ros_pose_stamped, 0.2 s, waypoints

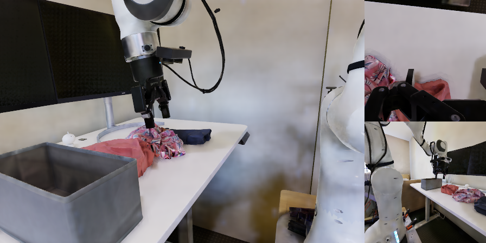R 425 52 161, -15 -7 -99, -10 99 -6, 88. Camera 129 510 287, 44 -87 -22, -90 -44 -3
pose: {position: {x: 0.4253, y: 0.0521, z: 0.1614}, orientation: {x: 0.047, y: -0.995, z: 0.031, w: 0.079}}
gripper: {position: 0.0884}

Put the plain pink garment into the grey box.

pose: {position: {x: 0.4751, y: 0.0456, z: 0.1496}, orientation: {x: -0.065, y: -0.997, z: 0.012, w: 0.047}}
